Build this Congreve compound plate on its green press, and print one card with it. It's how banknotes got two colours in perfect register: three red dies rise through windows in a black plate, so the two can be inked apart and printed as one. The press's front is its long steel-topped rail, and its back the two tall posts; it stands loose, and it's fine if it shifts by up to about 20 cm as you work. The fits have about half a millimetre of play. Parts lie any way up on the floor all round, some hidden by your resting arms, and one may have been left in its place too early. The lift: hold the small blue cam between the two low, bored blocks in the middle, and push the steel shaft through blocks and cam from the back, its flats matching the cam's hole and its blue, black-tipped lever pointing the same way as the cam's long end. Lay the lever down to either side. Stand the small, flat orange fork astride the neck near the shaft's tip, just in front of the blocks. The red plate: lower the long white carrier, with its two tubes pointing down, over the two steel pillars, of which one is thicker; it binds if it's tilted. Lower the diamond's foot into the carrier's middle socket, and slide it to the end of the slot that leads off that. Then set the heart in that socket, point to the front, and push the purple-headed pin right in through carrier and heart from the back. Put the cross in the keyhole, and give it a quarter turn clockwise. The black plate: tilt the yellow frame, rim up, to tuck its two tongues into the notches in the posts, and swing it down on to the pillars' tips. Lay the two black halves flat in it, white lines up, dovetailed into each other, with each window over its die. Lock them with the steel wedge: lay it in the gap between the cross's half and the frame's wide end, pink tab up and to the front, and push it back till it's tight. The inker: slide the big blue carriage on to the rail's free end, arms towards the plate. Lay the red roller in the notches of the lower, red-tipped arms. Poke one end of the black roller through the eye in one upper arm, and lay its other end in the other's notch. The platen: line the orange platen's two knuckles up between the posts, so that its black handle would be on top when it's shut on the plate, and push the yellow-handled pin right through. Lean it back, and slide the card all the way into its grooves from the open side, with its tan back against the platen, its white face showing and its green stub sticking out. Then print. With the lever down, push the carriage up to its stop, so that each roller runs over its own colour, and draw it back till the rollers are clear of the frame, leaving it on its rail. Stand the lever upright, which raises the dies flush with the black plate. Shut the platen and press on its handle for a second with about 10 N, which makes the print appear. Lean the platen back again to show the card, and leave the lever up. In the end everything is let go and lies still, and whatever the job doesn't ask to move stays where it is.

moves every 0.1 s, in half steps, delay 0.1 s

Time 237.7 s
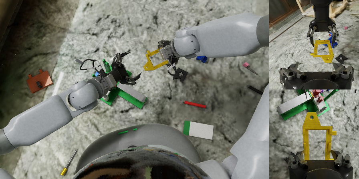C576 R529757353482596522455472585076e591611312 L502740340557556560548536420093e386680244

R466484508505494507490
R470486507504494509490
R475488505505494507490 Le496490509
R481492503503496505490 Le496488511
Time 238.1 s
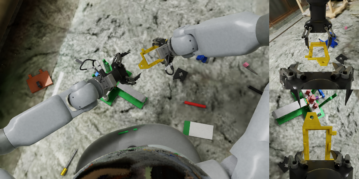C576 R523754354476594524453468582076e591611312 L502740340557556560548536420093e386680244

R483492503503496505490
R483490505503496505490
R483490503503496505490
R483490505503496505490
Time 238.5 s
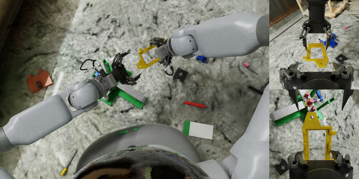C576 R520753354473593525452465580076e591611312 L502741340557556560548536420093e386679245

R487494502
R493496503
R495498503
R496498501
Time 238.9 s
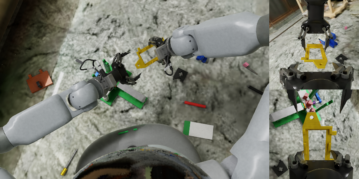C576 R519752355472593525452463579076e591611312 L502740340557556560548536420093e386679245

R496498501
R498498502
R498498502
R498498502
R498498502
R498498502
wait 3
L511510508502502500500
L519518516
L523520519
L517516515
L512512512
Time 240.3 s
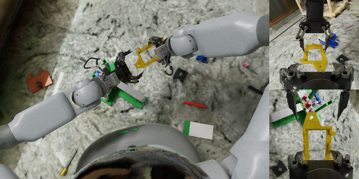C576 R518752355471592525452463579076e591611312 L505743343558556560548537420093e388680248

L510510510
L512508510
L511506508
L509504506500502500492
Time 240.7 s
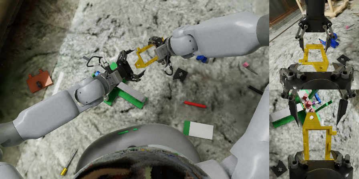C576 R518752355471592525452463579076e591611312 L507745345558556560548537420093e390682250

L507504503500502500492
L509504504502502500493
L509506504
L506504501500502500460
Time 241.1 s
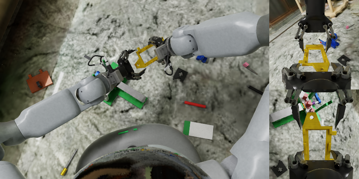C576 R518752355471592525452463579076e591611312 L508746346558555560547537420086e391682251

L504500501500500500460e500494508
L502500498500500500460
L502500498500500500460
L502500498500500500460
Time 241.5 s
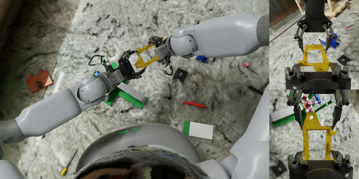C576 R518752355471592526451463579076e591611312 L508746347558555560547537420076e392682252

hold
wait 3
R498500500500500500514
R500500500500500500514
R500500500500500500512
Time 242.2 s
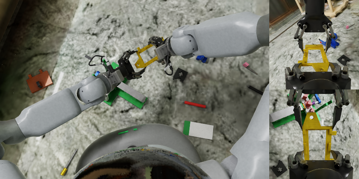C576 R518752355471592526452463579080e591611312 L508747346558555560547537420076e392682252

R500500500500500500505
hold
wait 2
R503490496
R507478495
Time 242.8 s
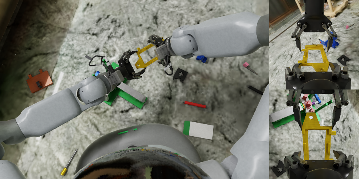C576 R518752355471592525452463579089e591610311 L508747346558555560547537420076e392682252

R512466490
R517460487
R517458485
R517460487
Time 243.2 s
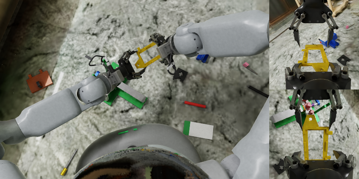C576 R520744353471592526452463579089e594605308 L508747346558555560547537420076e391682251

R512478490 L491486492496492487490
R507496495 L482474486494482477490
R505504497 L458496474495478475490
R504502499 L450520462495480475490
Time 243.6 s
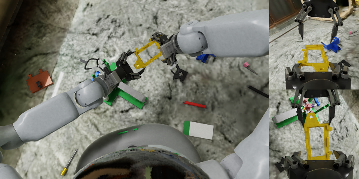C576 R521740352471592526452463579089e597602306 L506743345559550563557530423076e390683246

R504502499 L457530468495486485490
R504502499 L460532472496490487490
R502502498 L458534472497490483490
R502502498 L442556465494488487490
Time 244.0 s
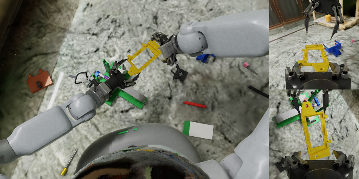C576 R521740352471592526452463579089e597602306 L499748338560543568567519429076e386684236

Re506506499 L443556469494488487490
L447554470495488485490
L446558472496490487490
L446560472496490487490
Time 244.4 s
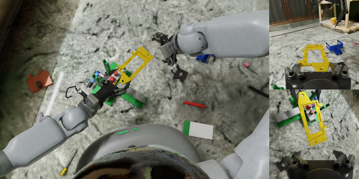C576 R522740352471592526452463579089e598603305 L489757332559538571574509434076e384685227

L446562474494490487490e505514462
L446562474494490487490e507516463
L442560481497490485490
L450558487497492485490
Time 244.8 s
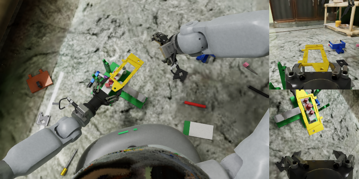C576 R522740352471592526452463579089e598603305 L479768327558533574579499439076e385687220

L455554490496492489490
L463542491496492491490
L472532495498494489490
L478526500498496489490
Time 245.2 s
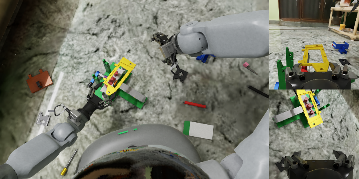C576 R522740352471592526452463579089e598603305 L472777325557530576581490443076e387690218

L479524502497496493490
L481518503499496496490e515516483
L486514501499498496490e516518481
L486516501499498496490
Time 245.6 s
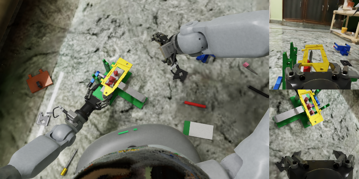C576 R522740352471592526452463579089e598603305 L469780325557527577582485445076e390693217

L483514503499496496490
L488514500499496496490
L492512499
L494506501
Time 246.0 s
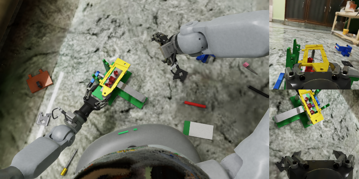C576 R522740352471592526452463579089e598603305 L467783325556526578583482447076e391695215

Le506506489
Le506506489
hold
hold
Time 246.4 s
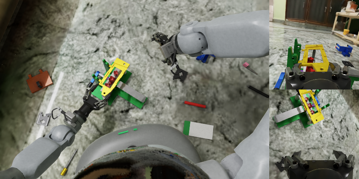C576 R522740352471592526452463579089e598603305 L466783326556526579583482447076e392696214

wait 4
L500502498498500498490
L498504500499500496490
L496502501
L496500501
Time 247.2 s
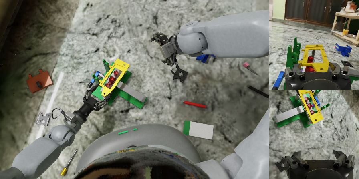C576 R522740352471592526452463579089e598603305 L466784325557526578582480447076e393696214

hold
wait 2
L498498502502500500490
hold
hold
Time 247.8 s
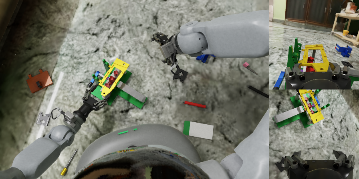C576 R522740352471592526452463579089e598603305 L466783325557525578582480447076e393696214

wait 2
L500500502
L495502503500498502490
L493502505
L495502505
L493502505e508508489
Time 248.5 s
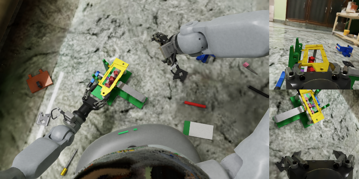C576 R522740352471592526452463579089e598603305 L465784326556525579583481447076e393696214

L493502507e510508488
L495502503
hold
hold
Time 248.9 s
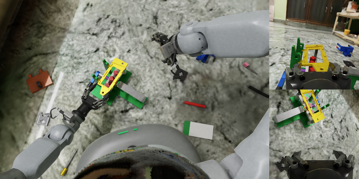C576 R522740352471592526452463579089e598603305 L464784326556526579583481447076e394697213

hold
L500502500501502504490
L500506500505502507490
L498506502506500509490
L500508500506500511490
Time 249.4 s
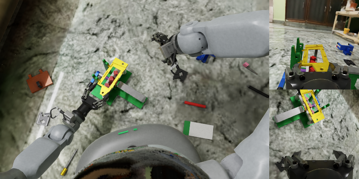C576 R522740352471592526452463579089e598603305 L464785326556526579583485446076e394698213

L502508498508500512490e513510486
L502508498508500512490e515512483
L498508498506498509490
L500508498506500511490
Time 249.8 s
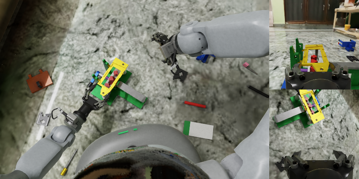C576 R522740352471592526452463579089e598603305 L464786326554526580584496446076e396699211

L500506498503500507490
hold
hold
hold
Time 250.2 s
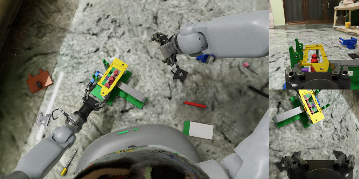C576 R522740352471592526452463579089e598603305 L464786326552526581584500446076e397700211

L500502498500500500514
L500502498500500500508
L500502500500500500507
hold
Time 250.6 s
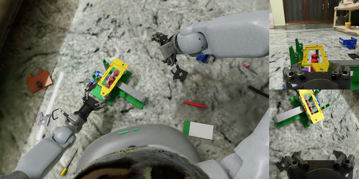C576 R522740352471592526452463579089e598603305 L464786326552526581584500446083e397700211

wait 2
L497498493
L492496486
L484494477
L479494472
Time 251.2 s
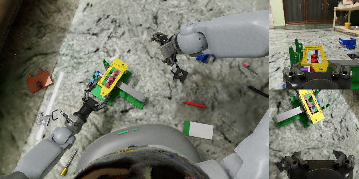C576 R522740352471592526452463579089e598603305 L464786325553526581584500445083e396699209

L480492468e491488464
L478490467e493490460
R497498493498494512500 L463494458489496504500
R495494485494488521500 L445496455480494508500
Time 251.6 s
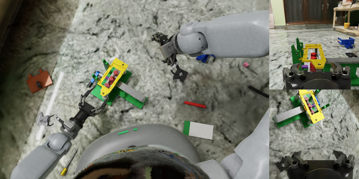C576 R521740351469592525451463579089e599603305 L459785318552528581584499446083e393696204

R504494489494492521500 L454492463482494507500
R493516495496494520500 L455494467485494505500
R477540492496492522500 L448500464485494505500
R474554487494490521500 L436504462484494507500e473456472
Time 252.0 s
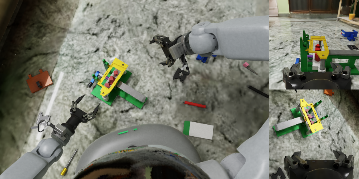C576 R518742348454587518451458577089e605608303 L449785310547540579587497450083e385687198

R471554494496492520500 L439506466487496506500e478462476
R468558496499492518500 L441508467487496506500
R465562493497490518500 L437510468486496508500
R478540500498494512500e491550515 L459506478493498505500
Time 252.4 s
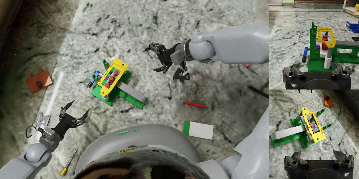C576 R512753344441580512452454575089e603620307 L436787303542550576588496454083e381679194

R477540504500494512500e492554513 L459508480493498503500
R465548500498492520500 L448514474489496504500
R467566494496492522500 L429516468486494508500
R479540504498496512500 L457508480493496505500
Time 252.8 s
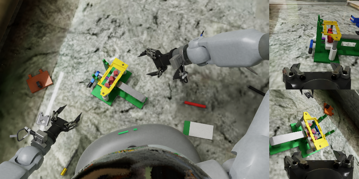C576 R506763342431572506454450573089e600632310 L427789299539556573590495456083e378673194

R486526508500494512500 L459510480493498503500
R480520507498490520500 L446516476489496504500
R488534500496490520500 L426520470486494508500
R492520509500496512500 L428520470488496508496e494482489
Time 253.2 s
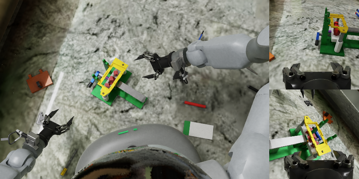C576 R502769341422563500456446572089e597642312 L417791294535562571591495459083e376669193

R496506511e503520494 L430522471487496506500e496486489
R497496507e509508494 L428520472487494506500
R499498506 L427520476488494508500
R501500504 L429526475486494508500
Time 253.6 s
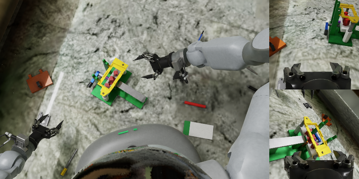C576 R501771342420560499457444571089e596647312 L404795289530569566593495463080e374666192

L429526475486494508500
L428526482486492510500
L435528486484492509500
L449524490486494508500
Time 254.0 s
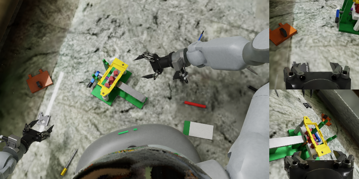C576 R501771342420560499457444571089e596647311 L391801284523577560595496468080e374665192

Re512508492 L458520494491494506500
Re514508492 L476512496495496503500
R499498504 L484514501493496503500
L485518503491496504500
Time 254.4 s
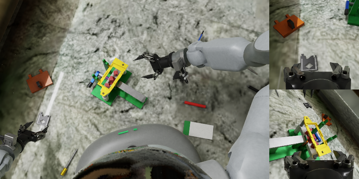C576 R501771342420560499457444571089e598648311 L384805282519581555596498471080e374666193

L487516506491496504500
L487514502493496505500
L489512502495496505500
L492514500493496503500
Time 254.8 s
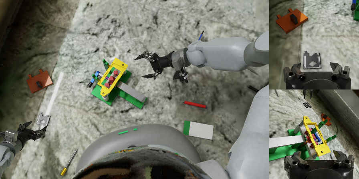C576 R501771343420560500458444571089e598648310 L381808283515585551597499474080e375668195

Re512506492 L492514500493498503500
Re512508492 L489512502495498503500
L494508501
L496504499
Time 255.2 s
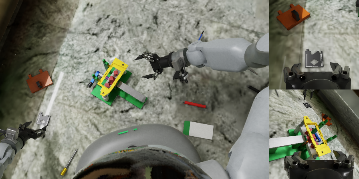C576 R501771342420560499457444571089e599649310 L380810283513587548597499476080e375670196

hold
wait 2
L500518510
L503536519500500502500
L506540521
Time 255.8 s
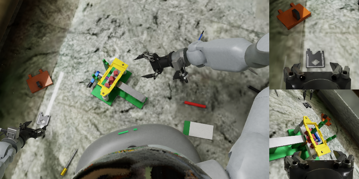C576 R501771343420560500458444571089e599649310 L380813285512587548597500476080e376672196

L501536516
L496522511498500502489
L497510504498500502489
L498504502500500500492
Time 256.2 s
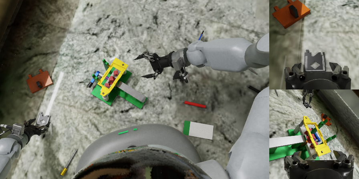C576 R501771343420560500458444571089e599649310 L381818288511587548597501476074e379679199

L500504502
L502504502
L501504504
L502502502500500500493
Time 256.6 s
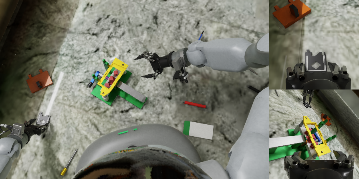C576 R501771343420560500458444571089e599649310 L380819288511587548597501476070e380679200

L502500502500500500493
L500498502500500500494
hold
hold
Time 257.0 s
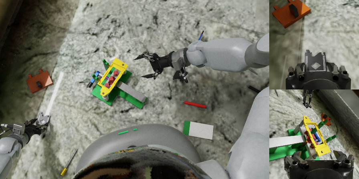C576 R501771343420560500458444571089e599649310 L381820288511587548597500476063e380680200

hold
hold
L500500500500500500460
L500500500500500500460
L500500500500500500460
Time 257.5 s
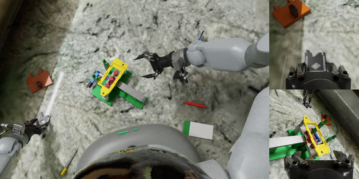C576 R501771343420560500458444571089e599649310 L381820289511587548597500476060e380680200

L500500500500500500460
L500500500500500500460
L500488500
L500474500
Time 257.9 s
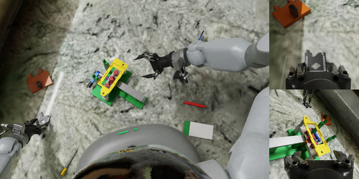C576 R501771343420560500458444571089e599649310 L381819289511587548597500476060e380679200

L498452500
L500438500
L502458502
L506486501
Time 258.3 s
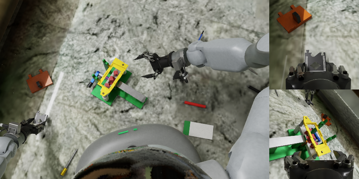C576 R501771343420560500458444571089e599649310 L380810289511587548597501477060e376673198

L507502497
L503502496
hold
hold
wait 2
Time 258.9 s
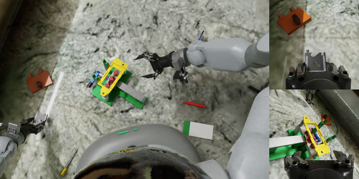C576 R501771343420560500458444571089e599649310 L381809289511587548597501476060e375670197

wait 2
L507452503500504500490
L513406507500506500490
L526380523502510500490
L550386528502510498490
